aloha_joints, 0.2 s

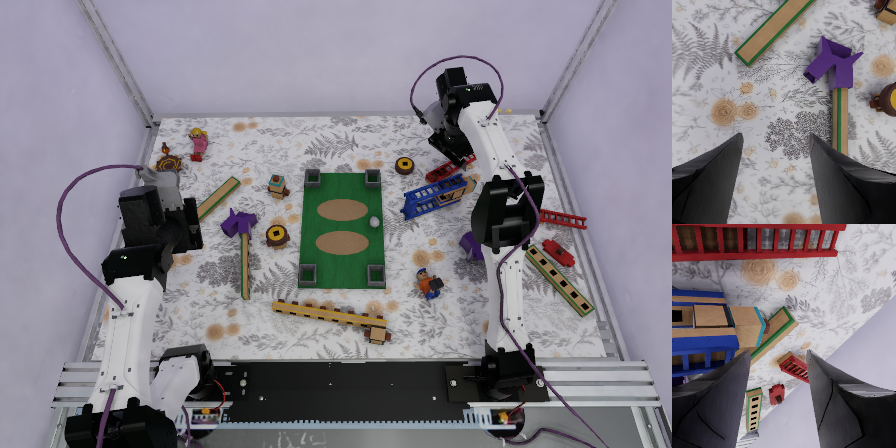R joints 8 140 139 -74 15 -36, 504 -297 114, 29 -23 -93, 61 -70 36, 44. L joints 8 53 48 -36 2 1, 269 339 172, 76 9 -64, 11 -99 -1, 53. Camera -169 11 944, 51 1 -86, 1 -100 -1
[0.140, 0.924, 0.839, -0.624, 0.031, 0.020, 0.58, 0.140, 2.437, 2.427, -1.296, 0.267, -0.621, 0.48]

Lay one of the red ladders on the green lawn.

[0.140, 0.924, 0.839, -0.624, 0.031, 0.020, 0.59, 0.165, 2.375, 2.370, -1.185, 0.380, -0.361, 0.54]
